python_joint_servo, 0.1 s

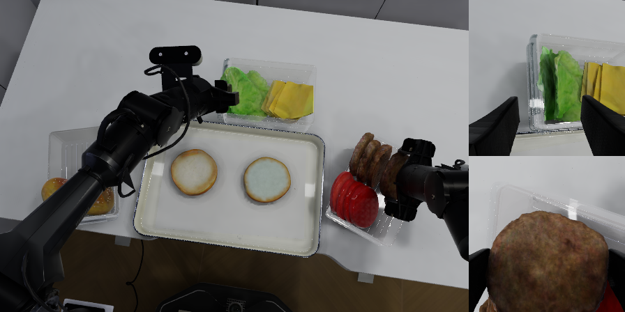R joints 8 96 -60 -4 39 105, 368 -271 62, 35 -3 -94, -93 11 -35, 93. L joints -21 101 -80 -5 30 -24, 458 107 144, 63 -25 -74, -2 -95 30, 51. Camera 142 17 755, 30 5 -95, 15 -99 0
right.servo_j([0.132, 1.674, -1.054, -0.064, 0.689, 1.832])
right.gripper.move(0.093)
left.servo_j([-0.369, 1.763, -1.396, -0.084, 0.526, -0.417])
left.gripper.move(0.051)

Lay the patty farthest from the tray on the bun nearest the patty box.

right.servo_j([0.111, 1.604, -1.179, -0.038, 0.853, 1.791])
right.gripper.move(0.089)
left.gripper.move(0.052)
